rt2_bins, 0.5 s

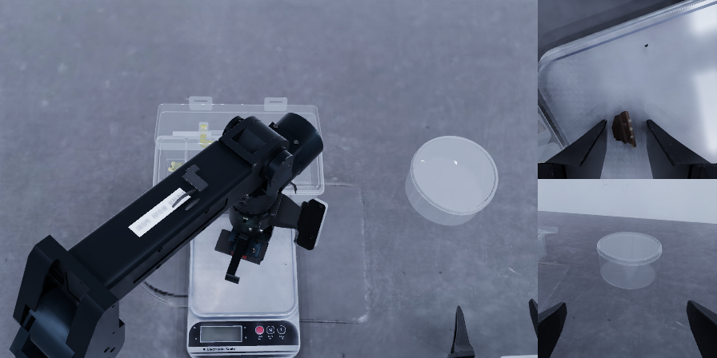R 238 -291 112, 97 8 -22, 9 -99 4, 88. L 350 14 49, -1 2 -100, -96 28 2, 27. Camera 8 14 892, 46 -3 -89, 2 -100 4

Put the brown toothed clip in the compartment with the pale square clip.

0 128 128 128 128 128 128 0 128 128 128 129 128 129 226
